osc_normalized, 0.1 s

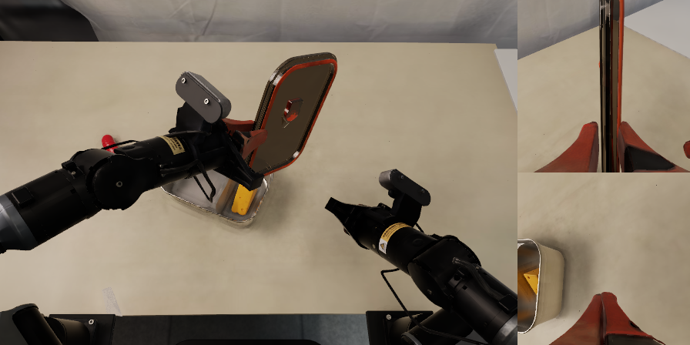R 198 -191 142, 59 28 -76, -28 -81 -52, 0. L 270 -29 292, 54 -71 -46, -75 -65 12, 14. Camera -16 -34 738, 45 0 -90, -1 -100 0

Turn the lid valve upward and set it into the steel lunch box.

[-0.039, 0.008, -0.009, 0.003, 0.034, 0.013, 1.00, 0.000, 0.000, 0.000, 0.000, 0.000, 0.000, 1.00]
